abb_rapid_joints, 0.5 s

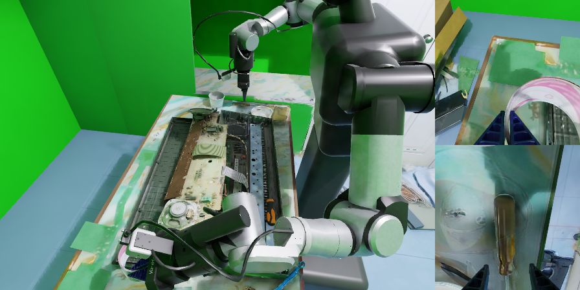R joints -42 -83 50 -111 -80 75 -56, 289 -352 48, 0 0 -100, 9 -100 0, 37. L joints -3 39 30 -100 44 54 96, 466 536 140, 83 16 -53, 18 -98 -1, 7. Camera 253 709 702, 11 -73 -68, -99 -16 0
T_ROB_R: MoveAbsJ [-42.3,-82.8,50.4,-110.5,-80.2,74.7,-55.7], vmax, fine, tool0;
T_ROB_R: g_MoveTo 36.9;
T_ROB_L: MoveAbsJ [-2.8,39.2,30.1,-99.5,44.3,53.6,96.0], vmax, fine, tool0;
T_ROB_L: g_MoveTo 6.7;

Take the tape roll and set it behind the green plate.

T_ROB_R: MoveAbsJ [-42.2,-82.8,50.4,-110.5,-80.2,74.6,-55.8], vmax, fine, tool0;
T_ROB_R: g_MoveTo 37.7;
T_ROB_L: MoveAbsJ [-5.9,35.3,30.5,-86.6,37.1,44.6,95.5], vmax, fine, tool0;
T_ROB_L: g_MoveTo 0.0;
